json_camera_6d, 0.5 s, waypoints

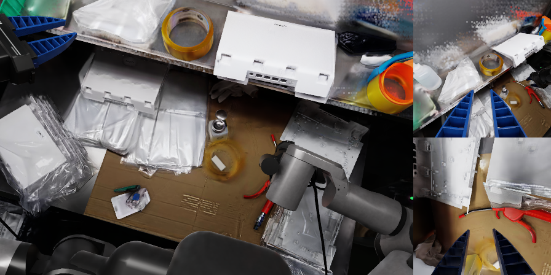R 205 67 963, 15 -2 99, -22 97 5, 38. L -221 -162 529, 67 -40 63, 64 74 -21, 26. Camera 1062, 0 -27 -96
{"right": {"position": [0.205, 0.067, 0.963], "rotation": [0.964, 0.226, -0.140, -0.221, 0.974, 0.054], "gripper": 0.038}, "left": {"position": [-0.221, -0.162, 0.529], "rotation": [0.379, -0.544, -0.749, 0.641, 0.738, -0.212], "gripper": 0.026}}

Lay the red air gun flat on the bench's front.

{"right": {"position": [0.194, 0.115, 0.974], "rotation": [0.950, -0.309, -0.042, 0.298, 0.939, -0.173], "gripper": 0.038}, "left": {"position": [-0.221, -0.162, 0.529], "rotation": [0.379, -0.545, -0.748, 0.641, 0.737, -0.213], "gripper": 0.026}}
